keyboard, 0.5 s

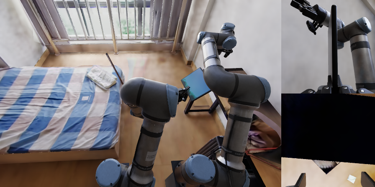R 569 704 886, 0 100 0, -63 0 -77, 88. L 327 678 604, 69 -63 35, -70 -71 9, 9. Camera 769, 1 77 63, 100 -1 0

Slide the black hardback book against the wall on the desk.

R> a1 f1 s1 L> x9
